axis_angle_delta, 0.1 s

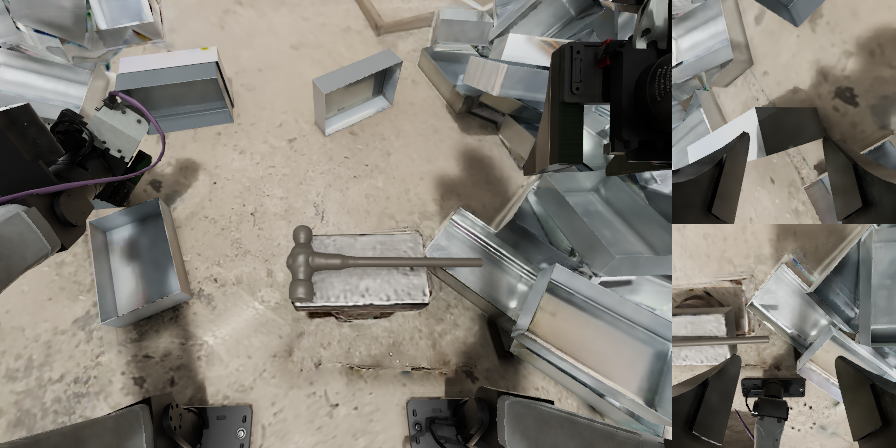R 273 -266 302, 45 -1 -89, -2 -100 0, 87. L 406 384 132, 83 22 -51, -22 -72 -66, 67. Camera 78 1 559, 44 -3 -90, -2 -100 2

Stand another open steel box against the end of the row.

right position: 0.0 0.0 0.0
left position: -3.4 0.8 1.1; rotation: -0.64 0.26 0.72 14.5; gripper: 6.8
